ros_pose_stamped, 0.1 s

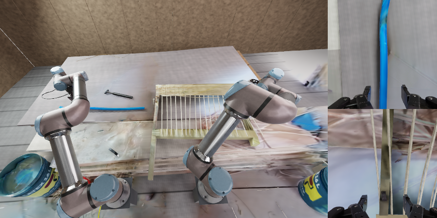R 613 -735 224, 26 -2 -97, 6 100 0, 65. L 747 752 174, 1 1 -100, 100 -7 1, 57. Camera -126 -23 1049, 63 0 -78, -4 -100 -3
right_pose: {position: {x: 0.6132, y: -0.7349, z: 0.2235}, orientation: {x: 0.028, y: 0.991, z: -0.005, w: 0.129}}
right_gripper: {position: 0.0652}
left_pose: {position: {x: 0.7474, y: 0.7519, z: 0.1741}, orientation: {x: -0.730, y: -0.684, z: -0.007, w: 0.003}}
left_gripper: {position: 0.0568}

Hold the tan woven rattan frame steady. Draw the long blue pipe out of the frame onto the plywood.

right_pose: {position: {x: 0.6132, y: -0.7348, z: 0.2234}, orientation: {x: 0.028, y: 0.991, z: -0.005, w: 0.129}}
right_gripper: {position: 0.0661}
left_pose: {position: {x: 0.7478, y: 0.7517, z: 0.1727}, orientation: {x: -0.730, y: -0.684, z: -0.007, w: 0.003}}
left_gripper: {position: 0.0573}
